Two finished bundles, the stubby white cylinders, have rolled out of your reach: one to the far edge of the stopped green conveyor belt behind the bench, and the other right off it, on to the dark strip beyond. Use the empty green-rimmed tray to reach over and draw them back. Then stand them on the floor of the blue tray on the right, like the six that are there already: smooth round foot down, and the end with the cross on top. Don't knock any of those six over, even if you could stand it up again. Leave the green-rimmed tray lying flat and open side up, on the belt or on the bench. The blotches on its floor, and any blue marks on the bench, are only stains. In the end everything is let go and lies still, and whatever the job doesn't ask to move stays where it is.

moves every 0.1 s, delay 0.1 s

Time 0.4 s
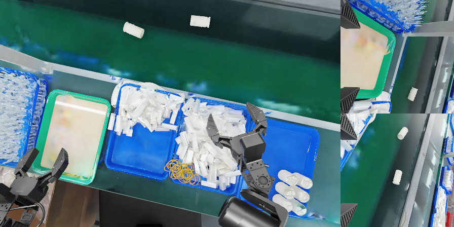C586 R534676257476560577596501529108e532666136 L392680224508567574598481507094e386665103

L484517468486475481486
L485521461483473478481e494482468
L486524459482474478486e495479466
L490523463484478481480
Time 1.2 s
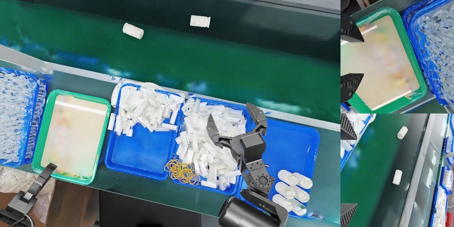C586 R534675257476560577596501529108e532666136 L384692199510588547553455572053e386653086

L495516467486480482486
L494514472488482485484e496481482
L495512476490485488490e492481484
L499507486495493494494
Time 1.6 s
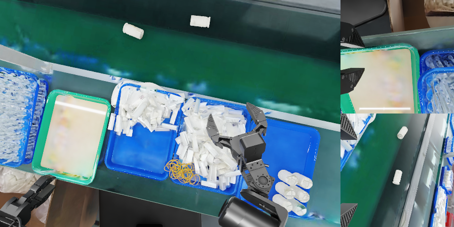C586 R534675257476560577596501529108e532666136 L382697188519591536522461589035e385647079

L500503495498498498500
hold
hold
hold
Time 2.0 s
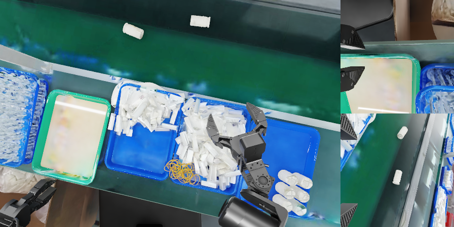C586 R534675257476560577596501529108e532666136 L382698187520592534520462590033e384645078

hold
L502511502
L504522505
L505525506500500500489e486498501
L506523507500500500489e479496500
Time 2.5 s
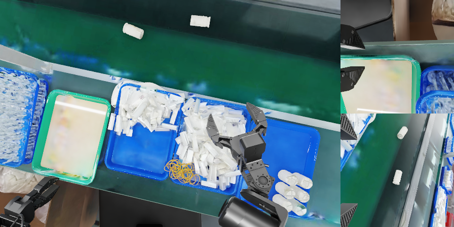C586 R534675257476560577596501529108e532666136 L382704189520592535520461590031e384646079

L506520504500501500485
L506517504500500499490
L502509503500500500478e482496501
Re507498498 L501503502500500500482e474491499
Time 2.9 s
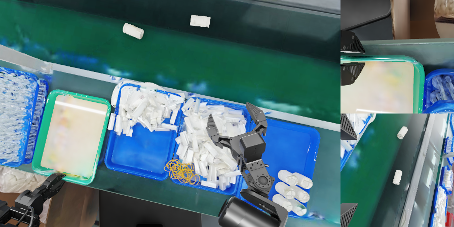C586 R534675257476560577596501529108e532666136 L384711191520591535519461590011e378646080

Re507498498 L501501498500501500489
R502500499 L502501497
L501490499501500499500
L501480500503500499500
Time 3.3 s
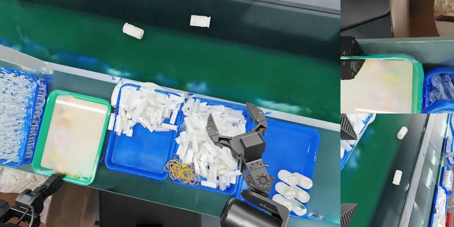C586 R533675257476560577596501529108e533666135 L384710191521591535520461590004e372643079

L503468512507501500497e483487496
L507463521510502499497e478491501
L517463538512503499497
L522465550513503499497
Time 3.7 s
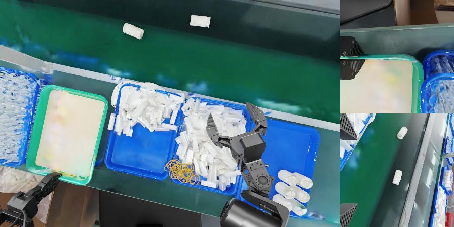C586 R533675257476560577596501529108e533666135 L386698198522587544521452585004e367644082

L527463559515505499497e488535540
L527463560515505500497e487534546
Re506498498 L527464559515506502497
Re507498498 L527465559516508504497
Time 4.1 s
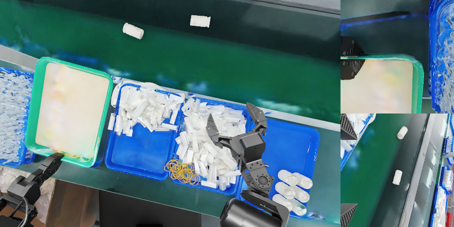C586 R533675257476560577596501529108e534666135 L396687218525579556525439575004e364654096

R502500500 L525465558517510508497
L525465558518511511497
R496494504501499501491 L525464557519513515497
R492487507502498502491 L525464556520515519497
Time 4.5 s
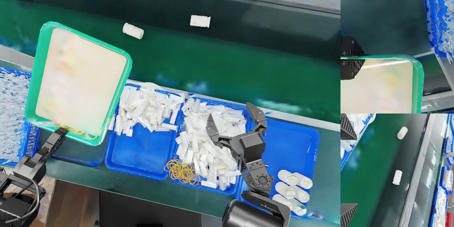C586 R533675258476560577596501529107e535665136 L407673243524566571546428551004e361664120

R486479512504496502478 L524467552520515521497
R482475514505496503482 L523470549520515522497
R481473516505495503473 L524475543519516523497
R481473516505495503481e504497520 L523478539519516523497
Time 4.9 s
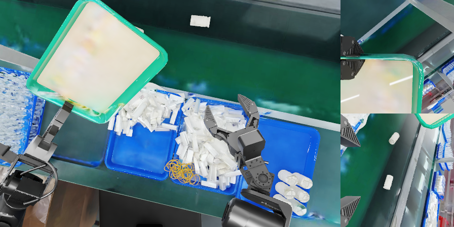C586 R528668262471555578594502534086e535665140 L415663260522553582573435522004e357664138

R482473516505496503474 L523482533518516524497e493492534
R484474515504496503481 L523486529517515524497e494491531
R482474515504495503473 L523488525517515523497
R482474515504495503481 L523489524517515524497
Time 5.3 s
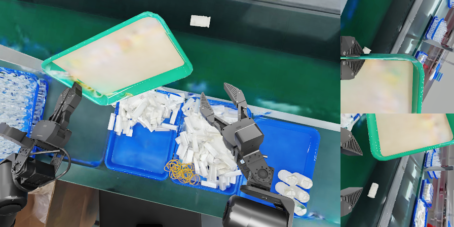C586 R520656269463548579591504541055e536664149 L426657274527536589593467486004e353660153

R485478513504496503479 L520492520514513521497
R487481512504497503486 L517492516512511517497
R492490507502498502491 L509494509507506509497
R495496503 L504496503502502502497
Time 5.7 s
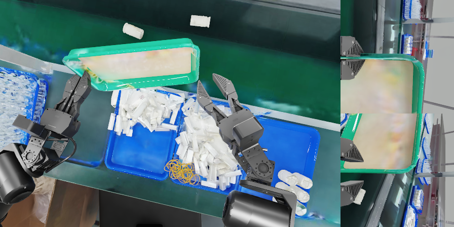C586 R516649273458543580589505544034e535663154 L432655280532529590595493469004e351655161

L501497501
L501497500
L501496500
L501496500
L501496500
L501496500
L501496500
L501496500
L501497500
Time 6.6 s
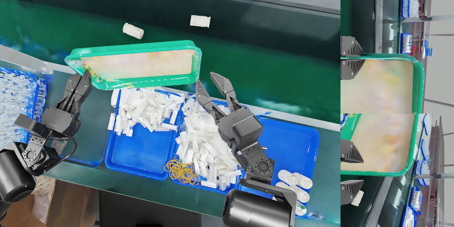C586 R515649273458543580589505545033e535662155 L432655280532529590595493469004e351655162

L501498500
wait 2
R496507509
R491515519499501501500
R489517523499501501491
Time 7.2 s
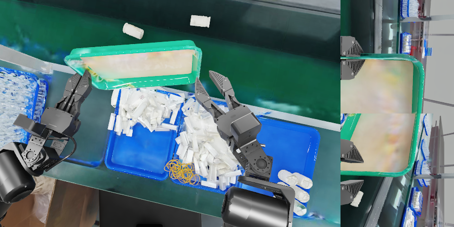C586 R514652277458543580589506544033e534663156 L432654280532528590595493468004e351655162

R488514522500501501491
R491510518500501500486
R492508515500500500490e501498505
R497503509501500500477e506498502
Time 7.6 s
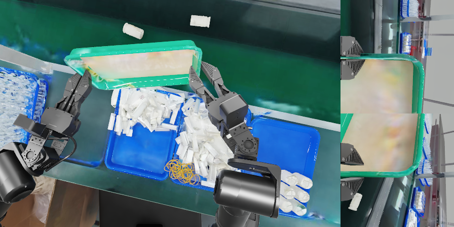C586 R509656284458543580590507544020e531663159 L432654280532528590595493468004e351655162

R501502503501500499481
R502500501500500499489
hold
L500500499500500500523
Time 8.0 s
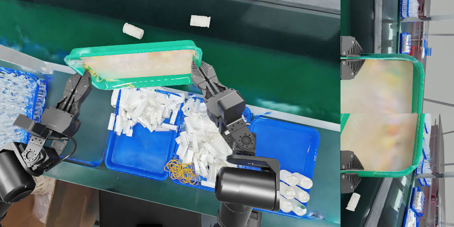C586 R509657285458543580590506544004e532662160 L432654280532528590595493468004e351655162

L499500498500500500523
L496499490500500500521
L493500482499499501509
R502487508503501492498 L488500475498499502506
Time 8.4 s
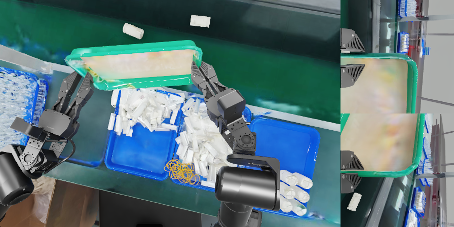C586 R509657285458544579590507544004e533661161 L432652278533526591594492468025e349654160

R504475516506503484498e519485519 L485500470
R505460525509503476498e525475532 L472505475495500504500
R505454528509503471498 L462511480492500505500
R505452531510504469498 L452513486491499507500
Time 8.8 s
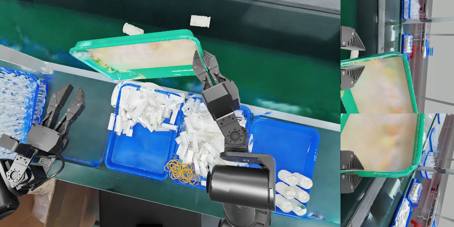C586 R513646293476548585589476539004e540653170 L422651268532533589595493469029e339647152

R505453531510504469498 L452515486489500507500e472469481
R506462531509504469498 L450515487489500508500e474467481
R507467531510504469498 L449514487490499508500
R508477531510504469498 L455513488491499507500
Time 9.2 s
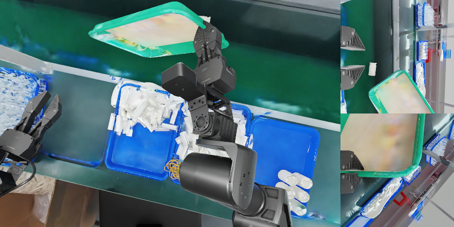C586 R515631305501542591571436529004e547639184 L403655263529547583595497469029e328635146

R507483531509504469498 L462513490491500506500
R508492531509504469498 L477510494495500504500
R507496531510504469498 L489507498498499502500e499499496
R508503530509505469498 L497507498
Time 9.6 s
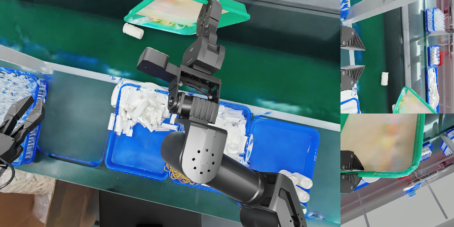C586 R519628317522526594538409517004e546629192 L394657261526553580595500469029e323626142

R506505530509505469498 L498505499
R504504526508504473498e478501511 L498504499
R504503522507503478498e479503508 L498505499
R502502512504501488498 L498505499
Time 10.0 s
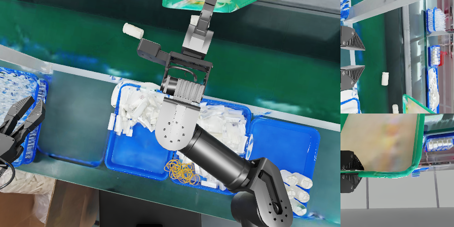C586 R521631328533507594502400506004e540628196 L394657261527553580595500469029e323627142

R501498504502501496498 L498505499
R500492501 L498505499
R500492500 L497505499
R501493500 L497505499
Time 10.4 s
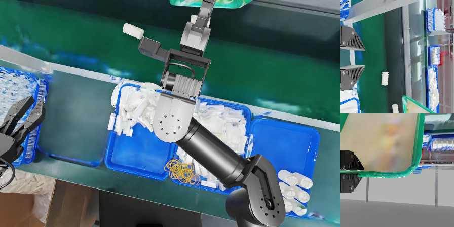C586 R521632329534506594499400507004e538628197 L394657261527553580595500469029e323627142

R501493500 L497505499
R501493500 L498506498
R501493500 L498506498
R501493500 L498506498
R501496500 L498506499
R500497500 L498505499
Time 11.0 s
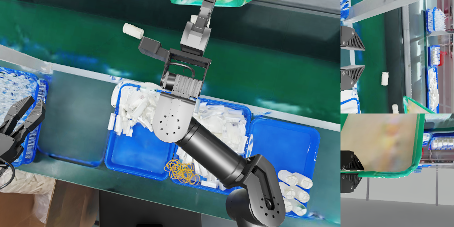C586 R522631329534504594499400505004e538628197 L394657260527554580595500469029e323627142

L498504499
L497503500
L497503499
L498504499
L498504499
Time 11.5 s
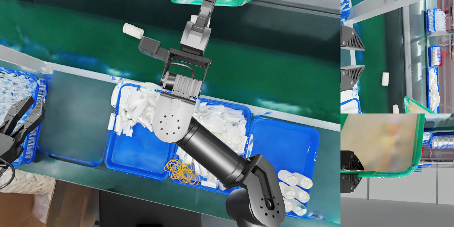C586 R522631329534504594499400505004e538628197 L394657260526554580595500469029e323627142

L499504499
L499503500
L499503499
L498503500
L498504499
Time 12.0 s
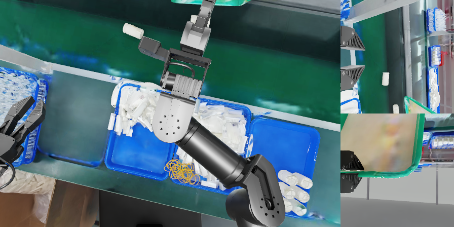C586 R522631329534504594499400505004e537629197 L394657260526554580595500469029e323627142

L498504499
L498503499
L498503500
L499503499
L499504499
L498503500
L498503500
R500513499 L498503500
R500526498 L499504499
R500539496498499500498 L499503499
R500541494 L499502500
R503526486497495500498 L498502500
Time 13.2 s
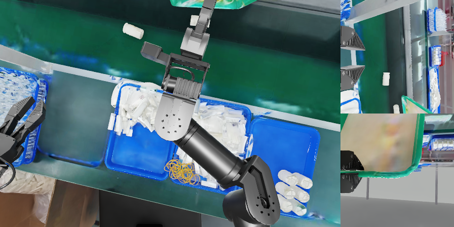C586 R522641327534503594498400504004e539632194 L394658260526554580595500469029e323627142

R504513480496492500498 L498502500
R508502477497491500498 L498502499
R506502476496491500498 L499503499
R507502476495489500498 L499503499
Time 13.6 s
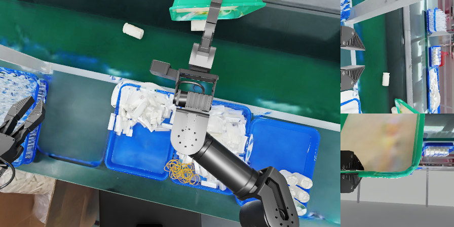C586 R523643319522507597497400508004e551632186 L394658260526554580595500469029e323627142

R509501478496487499498 L499502499
R513501480495484499498
R515501481495482499498
R519498481496483498498 L500502499
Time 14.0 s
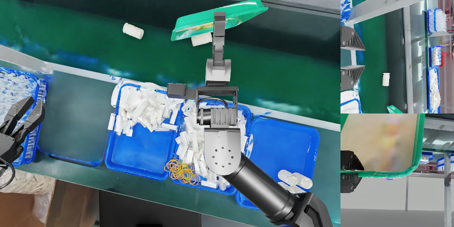C586 R525643312503513599495401513004e565625176 L394658260526554580595500469029e323627142

R519498481495484498498 L500502499
R518499480495486497498
R521498481496488497498
R520500482495490497498
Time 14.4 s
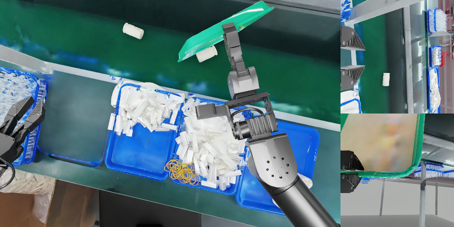C586 R530642304480519596489402517004e577613164 L394658260526554580595500469029e323627142

R519500483495491497498
R516499486496494498498
R514499490497498499498
R509500492
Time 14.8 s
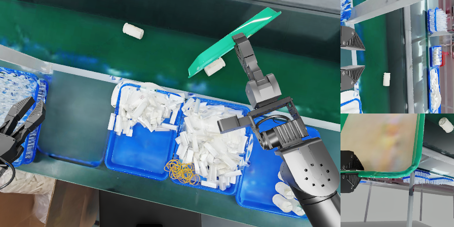C586 R536642297470525592483404521004e581606157 L394658260526554580595500469029e323627142

R507500492498500499498
R499496500
R492493509
R488474514
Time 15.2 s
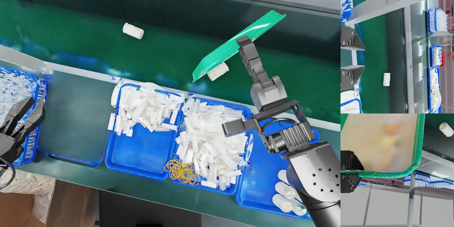C586 R537641297470527592482404522004e582604156 L394658260526554580595500469029e323627142

R489459515
R477461517503498503498
R462473518505495505498
R448495519506492506498e480531528
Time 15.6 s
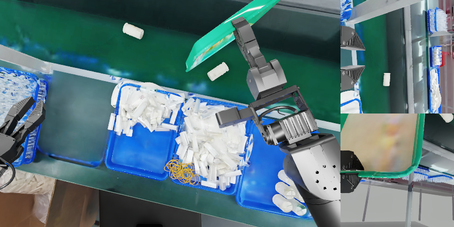C586 R527628304467523591483403519004e578609164 L394658260526554580595500469029e323627142

R442503522507491507498e474537532
R438511522506491508498
R439511522506491507498
R438509523506491508498
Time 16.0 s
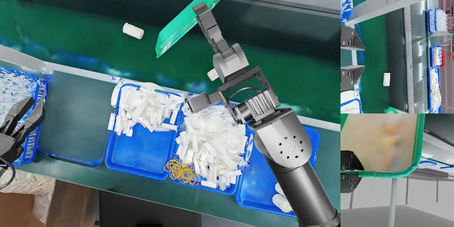C586 R507629313456511589489401507004e569619175 L394658260526554580595500469029e323627142

R439509523506491508498
R438509523507491507498
R439508523507491507498
R447507520505493506498
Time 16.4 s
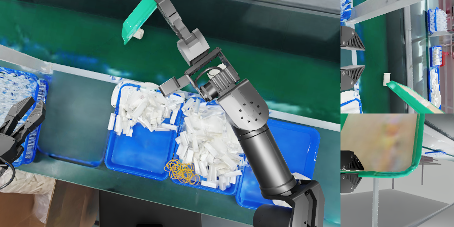C586 R479632323443495582500400494004e549626191 L394658260526554580595500469029e323627142

R456506517504494505498
R477503510502497503498
R493501505
R503500502
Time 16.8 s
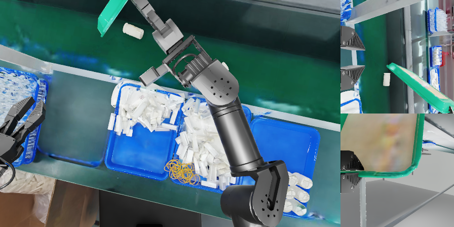C586 R468634328439489578504401490004e535626200 L394658260526554580595500469029e323627142

hold
hold
hold
hold
hold
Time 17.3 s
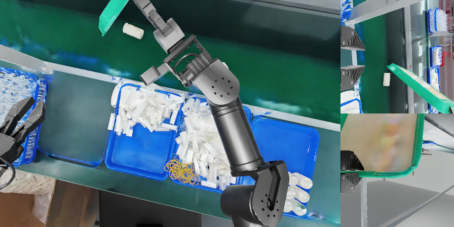C586 R468634328439490578504401490004e535626200 L394658260526554580595500469029e323627142

hold
R501513499
R501526499
R502537498
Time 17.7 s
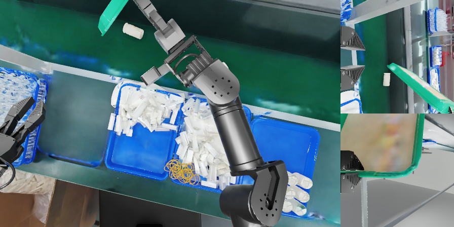C586 R469636328439488578505401489004e534626200 L394658260526554580595500469029e323627142

R503538497
R508523494498500498498
R512510491498500497498
R518498490499500497498
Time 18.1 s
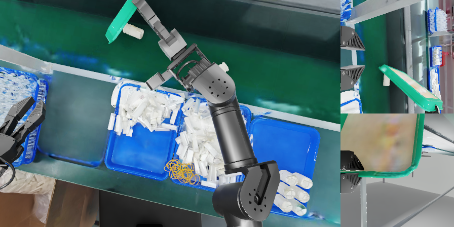C586 R471647326438491578503400491004e533628199 L394658260526554580595500469029e323627142

R519498489498501497498
R519497488498501497498
R519497486498500497498
R523497484498500497498
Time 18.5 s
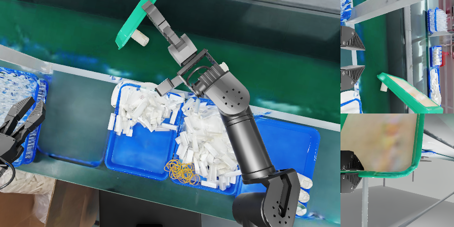C586 R478646321438496579499400494004e545629193 L394658260526554580595500469029e323627142

R527498483498500498498
R530499481498501498498
R530500480
R531500479499500498498
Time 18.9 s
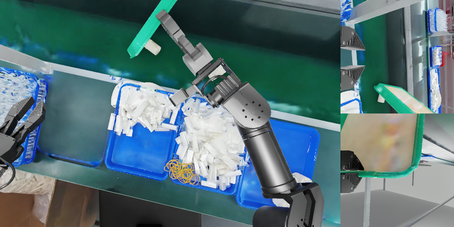C586 R489644313439499579496400496004e556627185 L394658260526554580595500469029e323627142

R532500479
R532499479499500498498
R531500479
R528500481e519495479
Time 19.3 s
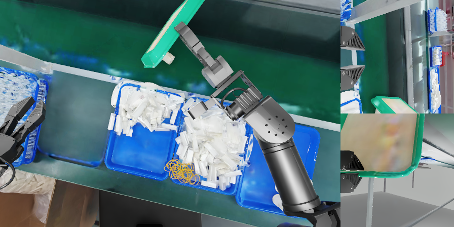C586 R501644305438502579494400497004e565624177 L394658260526554580595500469029e323627142

R526500482499500499498
R521500486
R517500489
R502496498
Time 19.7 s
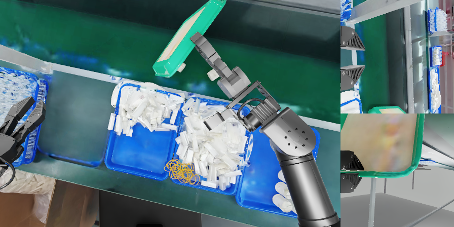C586 R509644299438503579494400498004e570622171 L394658260526554580595500469029e323627142

R490492506
R484472510
R484455510500501501498
R492460504494504507498
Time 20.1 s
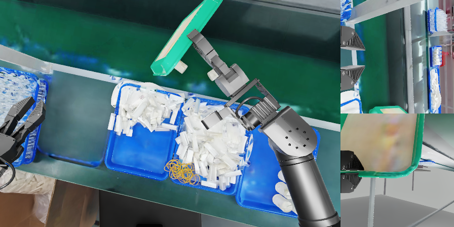C586 R505639301439504579493400500004e571621171 L394658260526554580595500469029e323627142

R498477497488506513498
R501499491482507518498
R501509488479509520498
R502513487478509521498
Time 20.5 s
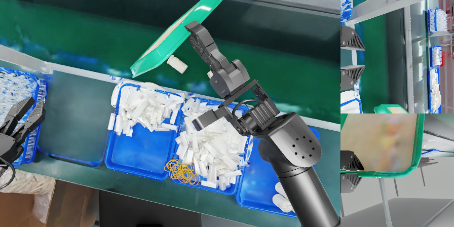C586 R505630301446506584517403518004e573619168 L394658260526554580595500469029e323627142

R501512485478508521498e507501484
R501511486478509521498e506501486 L510494503502500499500
R501510486478509521498 L520488505504500497500
R501509486478509521498 L533480508507500495500
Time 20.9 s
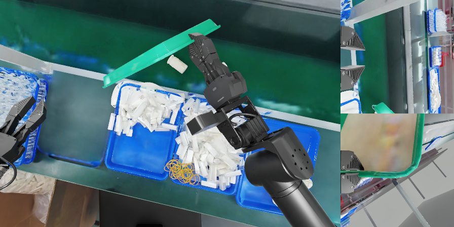C586 R506636296455519587554428544004e576618162 L397657261526552581595499469029e325629144

R502507487479509521498 L538477510509500495500
R501506488479509521498 L542475510510501494500
R502507488479509521498 L542474509509501494500
R502506488479509521498 L542475509509500494500
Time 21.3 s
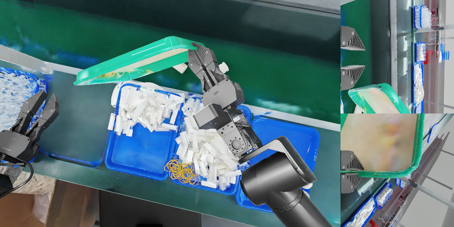C586 R508640291459531586577461551004e577617160 L410649264529542586595497470029e330638149

R503506489479509521498 L542474509509500495500e530531521
R502504491483507518498 L537479507507501495500
R502503493486506516498e498507500 L530481507507501496500
R502503496492503509498e498507500 L516489504504500497500
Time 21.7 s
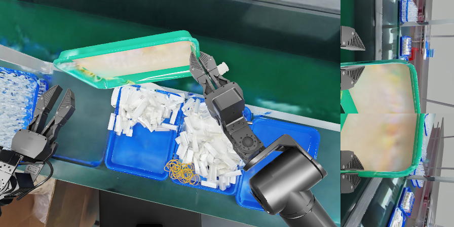C586 R508643287459542581589499546004e578616160 L425640267531530590595494469029e340648156

R500500500498501503498 L506496501
L500498501
hold
hold
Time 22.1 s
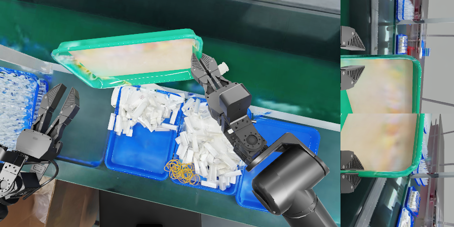C586 R509643287458543580590505544004e577618160 L427639267532528591595493469029e343650158

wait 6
L503503512
L507506524499501501500
L509509527499501501493
L508507526500500501493
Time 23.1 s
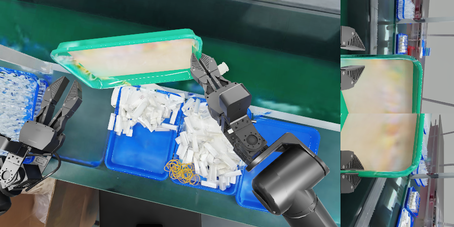C586 R509643287458543580589505544004e577618160 L429640273532528590595493468029e346651162

L507507520500500500488
L506506516500501500491
L504504509500500500478
L501502503500500501481
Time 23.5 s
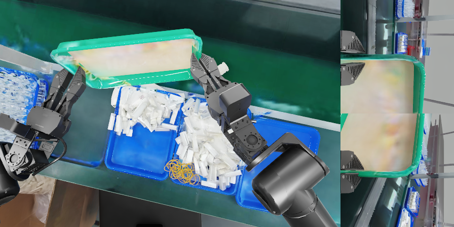C586 R509643287458543580589505544004e577618160 L432642281532528590595493468012e350652167

L501500500500500501489
hold
R502500499500500499523 L500502499
R502499498500500499523 L500502499
